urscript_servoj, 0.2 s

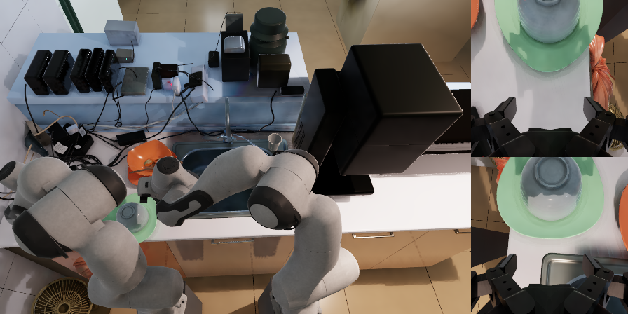R joints 19 23 36 -126 -8 158 -81, 331 263 311, 0 28 -96, 100 7 2, 84. L joints -4 10 53 -135 -23 130 113, 329 578 320, 1 -22 -97, -100 5 -2, 84. Camera -136 -10 1400, 53 -3 -85, -5 -100 1
servoj([0.3312, 0.3964, 0.6322, -2.2075, -0.1364, 2.7580, -1.4131]) # right
rq_move(3) # right
servoj([-0.0764, 0.1826, 0.9269, -2.3580, -0.3945, 2.2661, 1.9664]) # left
rq_move(4) # left

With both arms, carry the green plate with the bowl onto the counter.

servoj([0.3238, 0.3758, 0.6389, -2.2320, -0.1335, 2.7465, -1.4265]) # right
servoj([-0.0752, 0.2008, 0.9295, -2.3360, -0.3554, 2.2664, 1.9266]) # left
